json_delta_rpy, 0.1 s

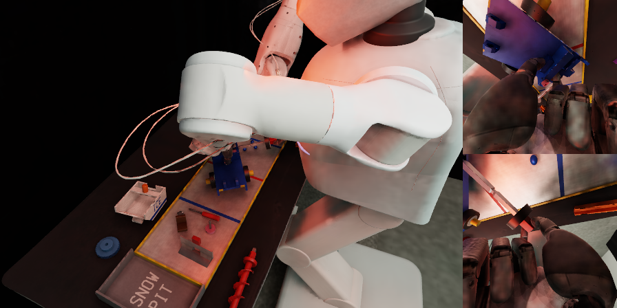R 246 -100 98, 7 17 -98, 33 -93 -14, 15, tips -48 -82 194, -47 -106 196, -28 -77 96, -8 -81 90, 9 -89 81. L 367 30 95, 17 -1 -99, 34 -94 7, 25, tips -52 76 195, -50 110 195, -29 79 95, -10 81 92, 9 87 82. Camera 94 682 765, 27 -68 -68, -93 -36 0

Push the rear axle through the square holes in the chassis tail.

{"right": {"position": {"x": -1.4, "y": 0.5, "z": 0.8}, "rotation": {"roll": 0.0, "pitch": -0.3, "yaw": -0.4}, "grip": 0.00}, "left": {"grip": 0.00}}
